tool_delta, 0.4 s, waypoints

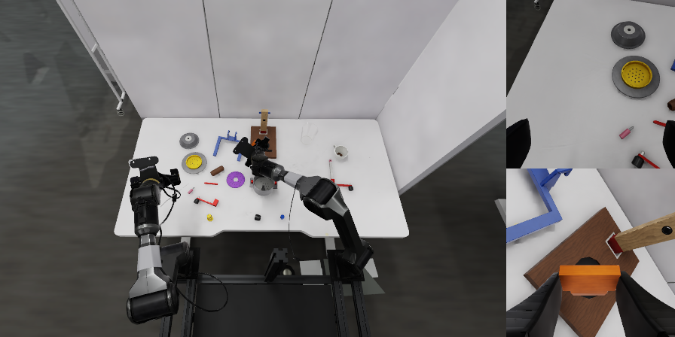R 16 935 611, -7 63 77, 59 -60 54, 41. L -318 795 396, -18 74 65, 97 2 24, 99. Camera 1043, 1 88 47, 100 -1 0

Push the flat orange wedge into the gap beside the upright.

R496550583486510582459 L500500500500500500500
